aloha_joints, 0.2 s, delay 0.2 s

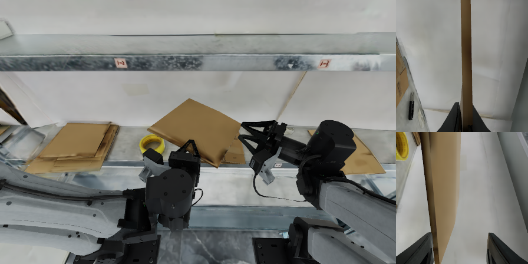R joints -6 52 10 42 -64 -90, 240 -102 218, 52 85 0, 0 0 100, 46. L joints -79 59 12 42 -73 -92, 200 44 208, 99 -11 -2, 2 -5 100, 6. Camera -94 12 547, 71 3 -70, 3 -100 -1
[-1.379, 1.033, 0.215, 0.739, -1.266, -1.600, 0.06, -0.107, 0.902, 0.171, 0.735, -1.122, -1.570, 0.47]

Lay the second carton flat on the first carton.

[-1.386, 1.046, 0.258, 0.756, -1.254, -1.587, 0.00, -0.001, 1.016, 0.222, 0.795, -1.003, -1.562, 0.47]
